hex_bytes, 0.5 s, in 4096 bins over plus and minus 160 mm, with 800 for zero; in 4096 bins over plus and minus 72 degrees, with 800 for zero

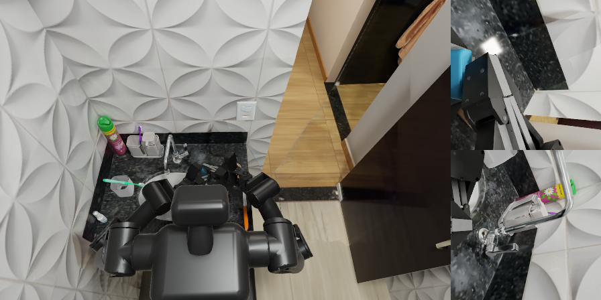R -65 1088 564, -82 31 49, 56 22 80, 0. L -73 1142 564, 46 50 73, 80 10 -58, 45. Camera 1223, 2 86 52, 100 -2 0

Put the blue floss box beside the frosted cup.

80B7DC803800800800FFF7FF7FF801800800800A51
